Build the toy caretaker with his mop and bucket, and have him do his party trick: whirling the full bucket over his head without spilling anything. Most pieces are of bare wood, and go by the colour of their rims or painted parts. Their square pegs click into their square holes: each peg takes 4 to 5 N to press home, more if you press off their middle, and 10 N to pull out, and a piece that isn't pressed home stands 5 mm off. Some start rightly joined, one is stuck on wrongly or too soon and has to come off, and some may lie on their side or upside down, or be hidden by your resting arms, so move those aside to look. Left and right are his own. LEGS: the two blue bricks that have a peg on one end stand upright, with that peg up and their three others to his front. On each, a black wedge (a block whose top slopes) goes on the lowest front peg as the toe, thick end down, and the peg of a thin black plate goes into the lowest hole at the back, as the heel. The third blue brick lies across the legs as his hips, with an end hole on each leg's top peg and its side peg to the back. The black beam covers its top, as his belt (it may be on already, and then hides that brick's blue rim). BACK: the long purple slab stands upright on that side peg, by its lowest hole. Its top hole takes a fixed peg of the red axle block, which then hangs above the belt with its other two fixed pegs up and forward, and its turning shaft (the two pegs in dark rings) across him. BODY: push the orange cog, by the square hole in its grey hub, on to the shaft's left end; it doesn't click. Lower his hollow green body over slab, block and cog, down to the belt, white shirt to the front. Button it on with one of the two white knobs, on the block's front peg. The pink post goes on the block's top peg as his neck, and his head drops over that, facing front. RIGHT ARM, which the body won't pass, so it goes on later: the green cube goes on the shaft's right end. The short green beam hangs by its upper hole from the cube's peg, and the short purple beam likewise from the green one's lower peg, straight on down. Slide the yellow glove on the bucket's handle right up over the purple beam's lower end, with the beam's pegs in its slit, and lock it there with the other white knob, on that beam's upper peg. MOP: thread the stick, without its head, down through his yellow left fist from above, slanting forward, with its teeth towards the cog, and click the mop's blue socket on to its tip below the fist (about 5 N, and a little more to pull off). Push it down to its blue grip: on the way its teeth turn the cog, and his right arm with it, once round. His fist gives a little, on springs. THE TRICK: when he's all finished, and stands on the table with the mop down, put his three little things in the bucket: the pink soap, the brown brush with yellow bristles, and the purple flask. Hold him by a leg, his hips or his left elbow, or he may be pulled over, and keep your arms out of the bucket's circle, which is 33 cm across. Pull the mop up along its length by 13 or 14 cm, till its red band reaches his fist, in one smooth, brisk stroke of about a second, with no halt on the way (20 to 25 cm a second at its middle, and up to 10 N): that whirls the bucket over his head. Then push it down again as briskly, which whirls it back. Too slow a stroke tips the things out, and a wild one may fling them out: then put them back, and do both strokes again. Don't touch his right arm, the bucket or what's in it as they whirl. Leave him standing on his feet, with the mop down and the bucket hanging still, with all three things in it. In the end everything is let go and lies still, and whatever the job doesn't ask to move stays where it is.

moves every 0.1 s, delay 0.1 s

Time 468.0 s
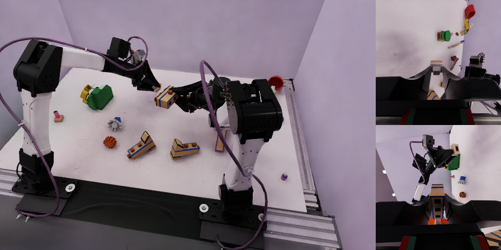C546 R485636424424506565500600491031 L468658458573560533568430478031

L476536491501506533490
L473534489501507533490
L469532487500509533490
L466530486499510533490
L462527484498511532490
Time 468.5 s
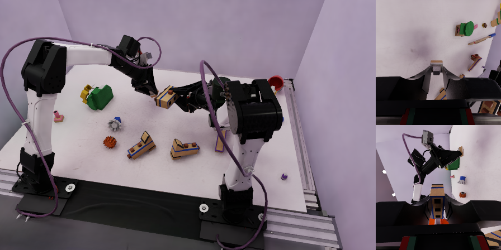C546 R485636424424506565500600491031 L463664457552579533585457469031

L460525483497512532490
L458522481496514531490
L457519481495515531490
L456517480494516531490
L457515480493515529490
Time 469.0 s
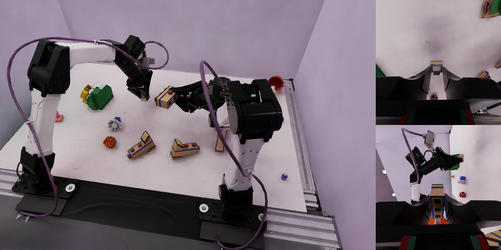C546 R485636424424506565500600491031 L452667455530591529589485456031

L464513481493512524490
L472517483493509518490
L479520486494506513490
L485522488494504509490
L487524489494502508490
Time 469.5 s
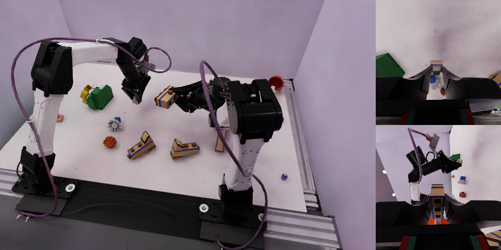C546 R485636424424506565500600491031 L446669453517595526585499447031

L488526488493502507490
L488528487493501507490
L489528487494501506490
L489527488494501506490
L491523490495501505490
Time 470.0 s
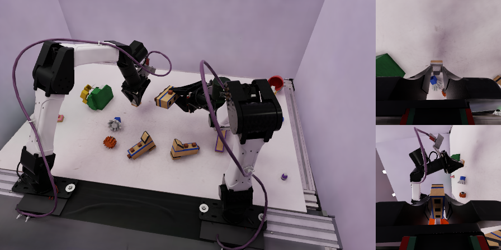C546 R485636424424506565500600491031 L445672452515596524584501446031

L492519491495501504490
L492517491495501504490
L491517490495501504490
L491517489494501505490
L491517489494501505490
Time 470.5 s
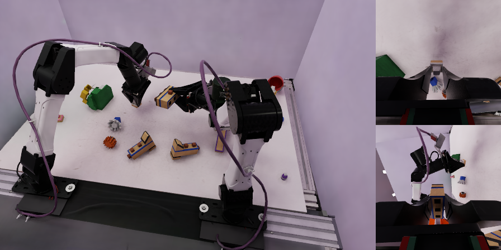C546 R485636424424506565500600491031 L445673452515596525584501446031

L491516489494501505490
L491516489494501504490
L491515489495501504490
L491515489495501504490
L491515489494500504490
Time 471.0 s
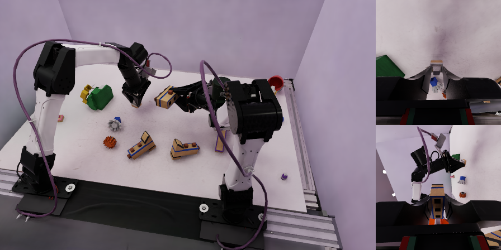C546 R485636424424506565500600491031 L445674452515596525584501446031

L491514489494500504490
L491514489495500504490
L491514489495500504490
L491514489494500504490
L491513489495500504490
L491513489495500504490
L491513489495500504490
L491513489495500504490
L491513489495500504490
L492512490495500504490
L494508493496500503490
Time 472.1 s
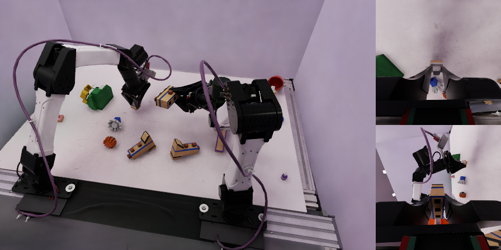C546 R485636424424506565500600491031 L444676450513597523584501446031

L496506495497500502490
L496505495497500502490
L496504495497500502490
L496504495497500502490
L496504495497501502490
L496504495497500502490
L496504495497500502490
L496504495497500502490
L496504495497500502490
L496504495497500502490
L496504495497500502490
L496504495497500502490
L497504496497500502490
L497503497
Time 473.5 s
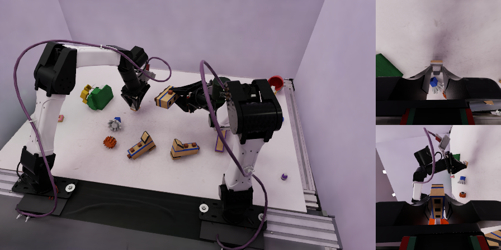C546 R485636424424506565500600491031 L443677450512597521584502446031

L499501499
L500498500
L500497501
L500497502
L501501502
L501504502
L501507502502501500490
L501510502
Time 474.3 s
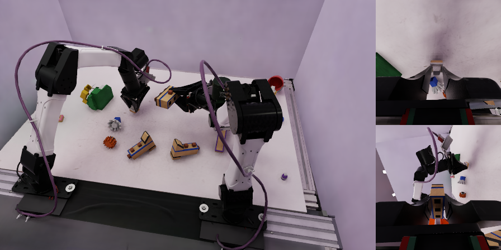C546 R485636424424506565500600491031 L442679449510598519584502446031

L501508503
L503506505
L504504506503500499490
L504505505
L504506504
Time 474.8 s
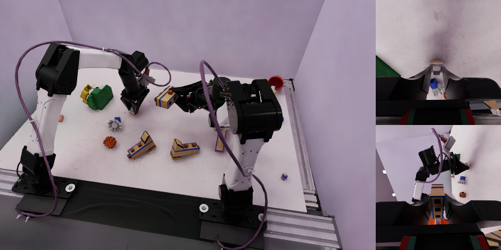C546 R485636424424506565500600491031 L442681448509598519584503445031

L504505504
L504504504
L504502504
L503501504
L503501504
L504501504
L504501504
L504501504
L503501504
L503501504
L503501504
L503501504
L503501504
L503501504
L503501504502500498520
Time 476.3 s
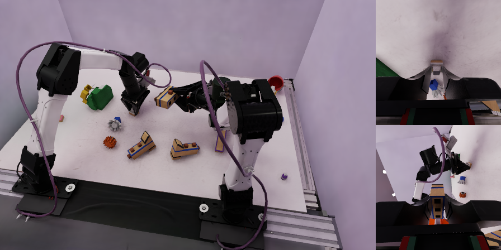C546 R485636424424506565500600491031 L442682448509598519584503445031

L503501504502500498520
L503501503502500498517
L502498502
L502498501
L501497501
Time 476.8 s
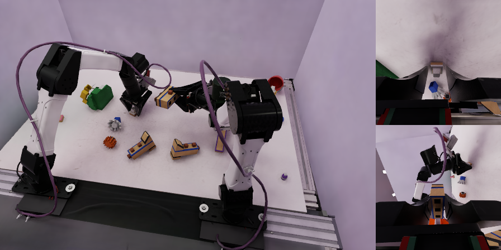C546 R485636424424506565500600491031 L442683449510597520584503445050

L501497500
R507509505492500500490 L500486498
R515517509484501500490 L499474496
R518522510479501500490 L496461490501503500500
R521521512478501501490 L493448484501506500500
R516517510480499502490 L492439483502508499500
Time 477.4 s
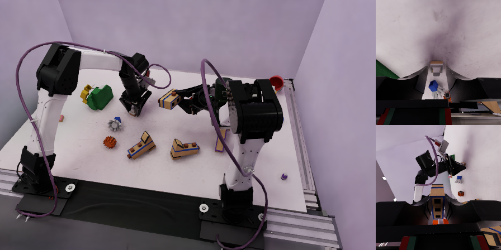C546 R490641426426515566500597477031 L441681447509598519583503444050

R516518507477498503490 L490437478504515499500
R518521505474498504490 L487442472504520499500
R520522504471499505490 L483450465503525500540
R520521503469500506490 L481457460502528501540
R517518503468500506490 L482462460501529501529
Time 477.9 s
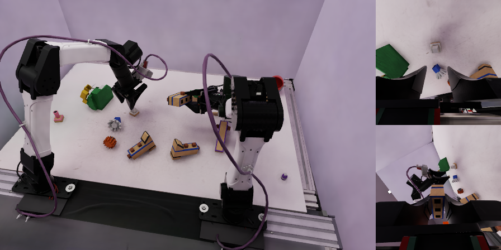C546 R497646428427529562496589454031 L437664439513597523570507429088

R513514504468501506490 L482464460502530501500
R507509507468501503490 L483466459502530500500
R502507508467502500490 L482468458502530500500
R493503510469502494490 L483470459503530500500
R485502510471502488490 L485472460504530500500
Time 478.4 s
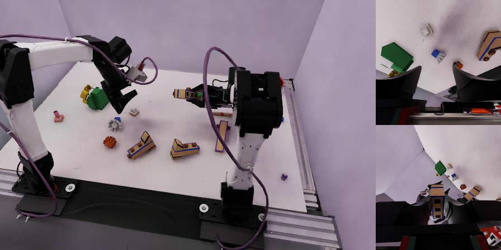C546 R501646434429546554493571430031 L431654427518596522543512411089

R477501504474501482490 L488474459506529501500
R473501499476499478490 L491474459508528501500
R476501491478499475490 L497471460512525501500
R481501486480499473490 L500468462515522500500
R487502479482498472490 L507464468519514498500
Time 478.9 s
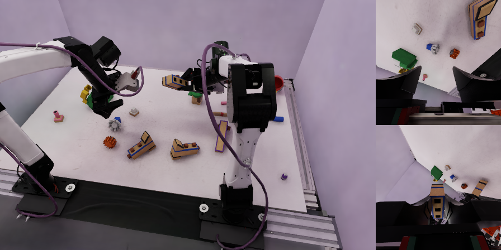C546 R490638438442569544507557418031 L431645413526593527511525404089

R491501474483497471490 L512462474520507496500
R497506476485497477490 L509470484516501496500
R503511480488498483490 L513469489515495492500
R507517485489499489490 L515467491515490488500
R506517490491499493490 L515468493513490488500
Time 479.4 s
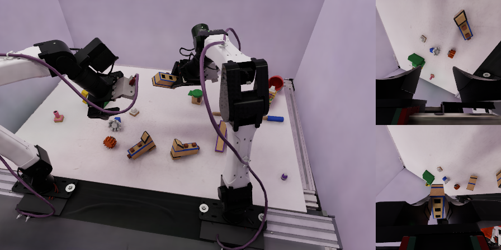C546 R487635432459584535521546414031 L437635403532585541503543410089

R503512494494499496490 L518462489513490483500
R501508496496498497490 L518457490513488479500
R501506497497498498490 L516459493511489480500
R500506497497498498490 L518453489510489476500
R500506497497498498490 L518449489509488473500
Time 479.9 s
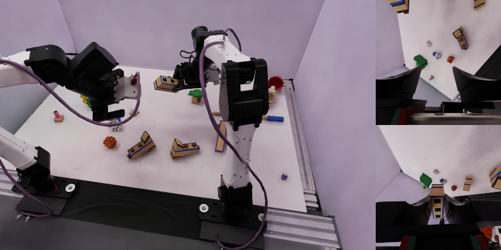C546 R488636431461586533521543412031 L444628397540575552512552416089

R500506497497498498490 L515454492508489476500
R500506497497498498490 L515450488507490472500
R500506497497498498490 L513447487506488470500
R500505497497498498490 L513443482505488467500
R500505497497498498490 L514439478503489464500
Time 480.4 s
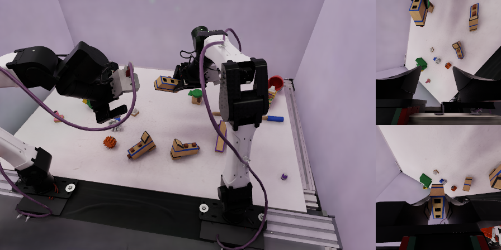C546 R488637431462586533522543412031 L450617389552561560529554421089

R499504498498498499490 L509439481500488463500
R499502499 L506440482498488462500
L504443483496488463500
L504445484494488463500
L505448487492488463500
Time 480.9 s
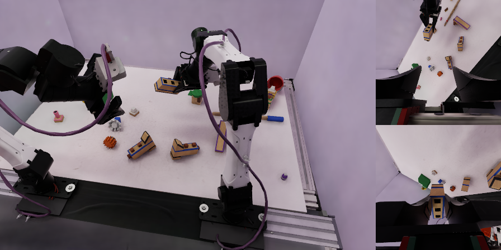C546 R488638431462587531523541412031 L454604379565541563549541423089

L506451488490488463500
L508455491488487464500
L510459492487487464500
L514466496485487466500
L519472498485487466500
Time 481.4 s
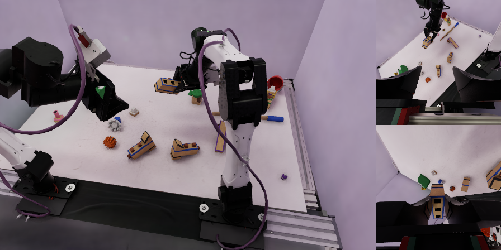C546 R488638431462587531523541412031 L457595374570527566564518425089

L526484503484486469500
L533495506484486471500
L536506513485486474500
L536510521486486475500
L530508525488487477500
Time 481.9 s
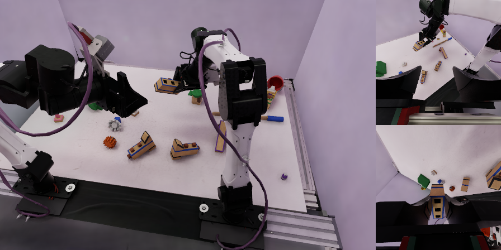C546 R488638431462588530523541412031 L469598374566518573575486435089

L528506528489488477500
L527507528490489478500
L527511531490490478500
L520506523492493482500
L518507524492494482500
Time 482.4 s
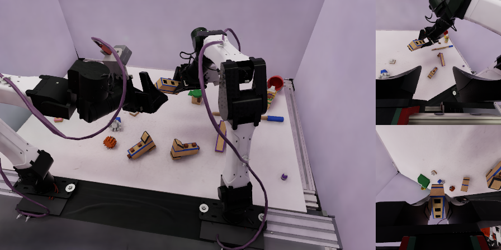C546 R488638431462587530524541412031 L478607385557515581580468450089

L516506527493494481500
L516512534493492480500
L513510527494494484500
L511509527494494483500
L509506529495494481500
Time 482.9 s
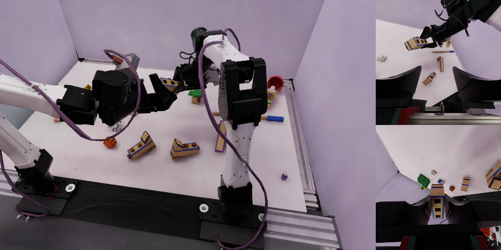C546 R488638431462587530524541412031 L482615394552514585579455459089

L507511538494492479500
L506509530496494484500
L504508530496495483500
L501505530497495481500
L498508536497494480500
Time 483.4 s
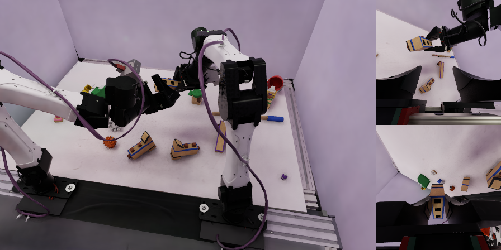C546 R488638431462587530524541412031 L482623406545511589575442469089

L498507531497494484500
L498503525498496484500
L498497520499497484500
L496497520499497485500
L495499519499497488500
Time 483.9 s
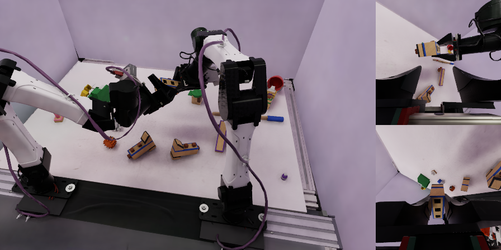C546 R488638431462587530524541412031 L480630415539508592570432477089

L497497516499498489500
L497496513500499490500
L498496512500499491500
L498498512500499492500
L498497512500499493500
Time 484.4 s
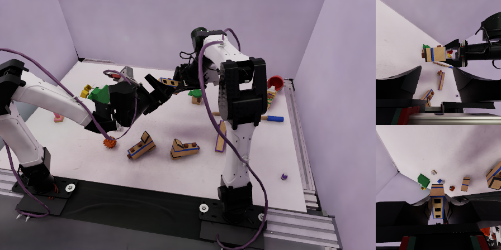C546 R488638431462587530524541412031 L478632419536507593566428479089

L497498512500499493500
L498496510500499494500
L499495507500500495500
L500493505500500495500
L500493505500500496500
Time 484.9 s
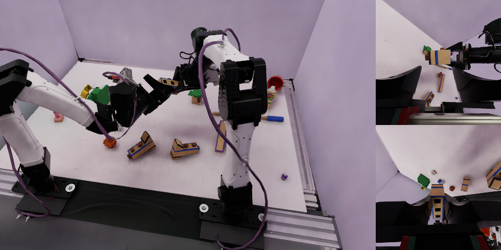C546 R488638431462587530524541412031 L477633421535506593564426480089

L500493505500500496500
L500494505500500497500
L500494505500500497500
L500494505500500497500
L500494505500500497500
L500494505500500497500
L500494504500500497500
L501494503
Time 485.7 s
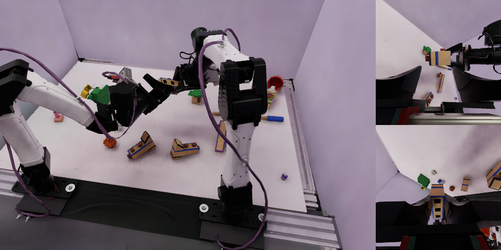C546 R488638431462587530524541412031 L477633422535506593563425481089

L501494501
L502494500
L501494501
L501494501
L501494501
L501494501
L501494501
L501494501
L501494501
L501495500
L501494500
L501495500
L501495500
L501495500
L501495500
L501495500
L501495500
L501495500
L501495500
L501496500
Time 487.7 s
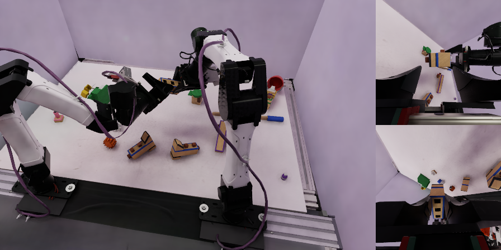C546 R488638431462587530524541412031 L477633422535506593562424481089

L500497500
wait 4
L503501506499500498500
L505502512497500497500
L505503513497499497500
L506507514497500499500
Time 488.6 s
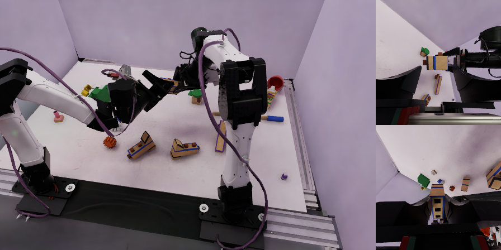C546 R488638431462587530524541412031 L478629425535504594558421482089

L507515510497501502500
L507517510497501504500
L507516509498501504500
L506514509498501504500
L506515509498501504500
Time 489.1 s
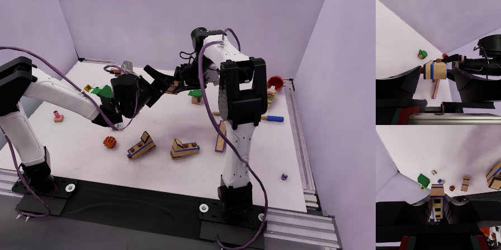C546 R488638431462587530524541412031 L479629429535504594557420482089

L505514509498500504500
L504514506498500504500
L503514502498501504500
L502515501498501504500
L502515501498501504500
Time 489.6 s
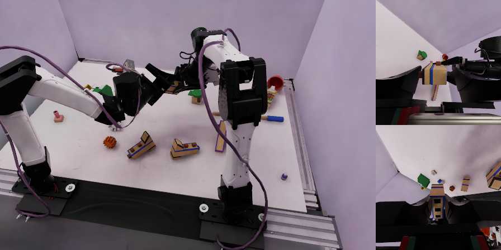C546 R488638431462587530524541412031 L481629431535504594557420482089

L501515501498500504500
L501515501498500504500
L501515501498500504500
L501515501498500504500
L501515501498500504500
L501515501498500504500
L501514501498500504500
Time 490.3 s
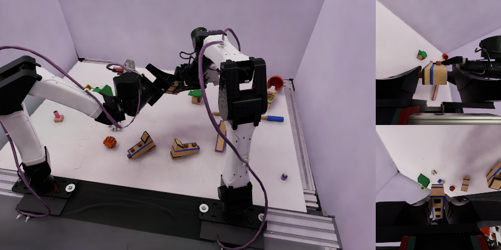C546 R488638431462587530524541412031 L481631431535505593557420482089

L500510501498500503500
L500506500
L499504500
L499503500
L499503500
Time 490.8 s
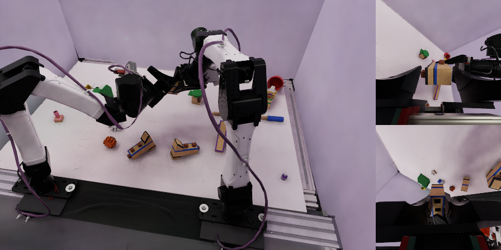C546 R488638431462587530524541412031 L481633431535506593559421483089

L500502500
L499503500
L500502500
L499502500
L500502500
L499502500
hold
L500502500
L499502500
L500502500500500501460
L500502500500500501460
L500502500500500501468
L500502500500500501489
L499502500500500501489
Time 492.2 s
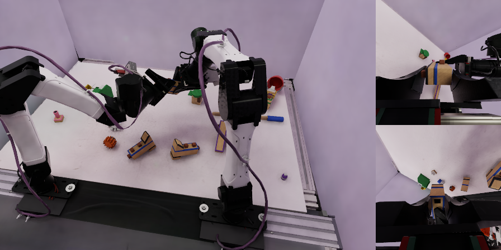C546 R488638431462587530524541412031 L481633431535506593559421483059

L500502500500500501489
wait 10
R500500500500500500519
R500500500499500500519
R500500500500500500517
L499496499
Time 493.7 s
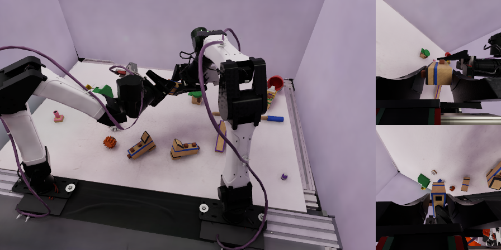C546 R488638431462587531523541412049 L481635431535508593561422484059

L499493499
L499493499
R500501499 L499493499
R505492496 L499493499
R509482493 L499492499
R517475485500498497500 L499493499
R525472477501495494500 L499493499
R530488473504491489500 L497497501502503505490
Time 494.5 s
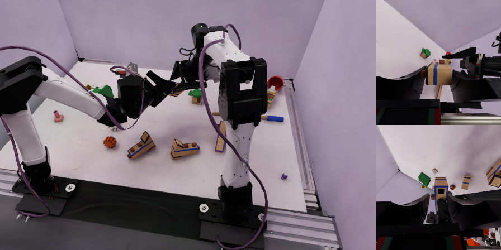C546 R489634430462587531525542412049 L481635431535508593561422484059

R533502471507488486500 L495500502504507511490
R532517470508485482512 L493503503506511517490
R533531471507483480512 L491505503507513520490
R534536477507483478509 L490506500508514522490
R536536480509482478500 L490509497509515523490
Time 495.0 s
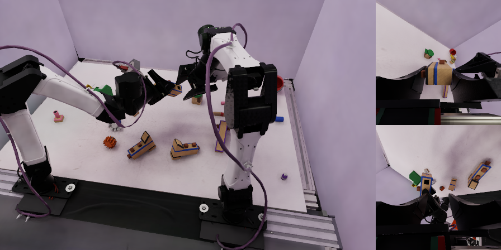C546 R497637419469590530546542422061 L479637434542510590571435474059

R537534480509482477500 L489511495509516523490
R538531479510481478500 L488511495510517523490
R539530479509481477500 L488509495510517522490
R539532479509481477500 L488507495511517521490
R540533478507482477500 L489507494511518521490
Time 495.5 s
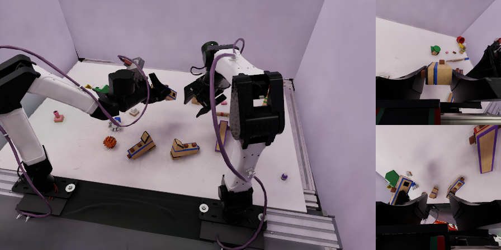C546 R506648410481593532570536438061 L476641435554515583580459456059

R540533477506482477500 L488508493512519520490
R541532477506482477500 L487508492513519520490
R541532476505481476500 L487507492513519519490
R541532475504481476500 L487506491514520518490
R541532475503481476500 L488504491514520517490
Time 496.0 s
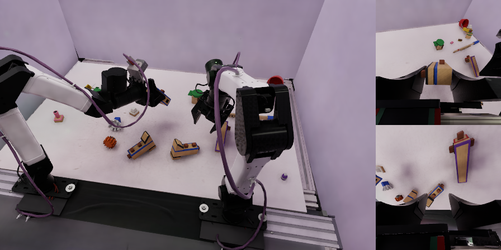C546 R515659401491594534587524456061 L472645435564520574577483438059

R541532474502481476500 L487504490515520516490
R542532474502482476500 L487504489515521516490
R533522482502487481500 L491502489512516511490
R525513491502492486500 L491501489512516511490
R518504499502496491500 L491501488513517511490
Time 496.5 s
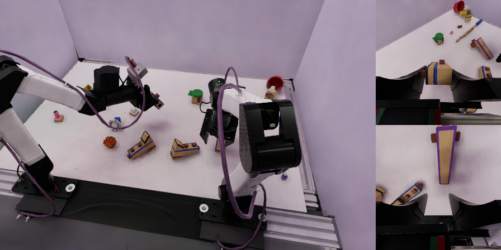C546 R525669392503594535597506476061 L468647434574523563564506423059

R514503499501499493500 L488502488515519512490
R513504496500500494500 L486502488516521512490
R513505495499501494500 L487502486517522511490
R512505495499501495500 L488502484517523510490
R512505495499501495500 L488502482518523509490
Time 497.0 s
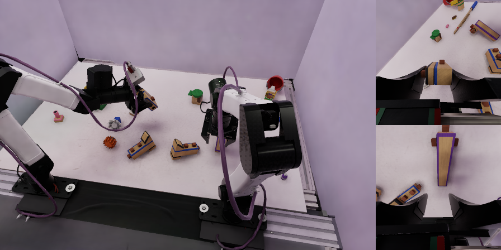C546 R526669393504593537598504480061 L463648432583526550542530414059

R512505495499502495500 L489501481518524509490
R511505495499502495500 L489500480519524507490
R511505495499502495500 L489499479519524506490
R511505495499502495500 L490500478519523505490
R511505495499502495500 L492500478517521504490
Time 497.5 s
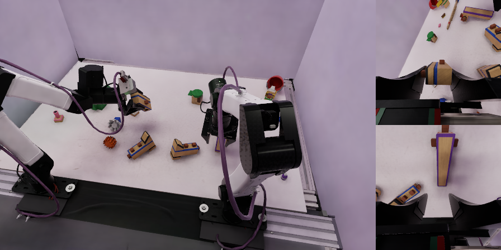C546 R526669393505593537598503480061 L458648428590525535518551416059

R511505495499502496500 L494499479515519503490
R510504495499501496500 L494499480512517502490
R509504495499501497500 L494499481511516501490
R508504495499501497500 L493500481510515501490
R508504495499501497500 L494502481509514500490
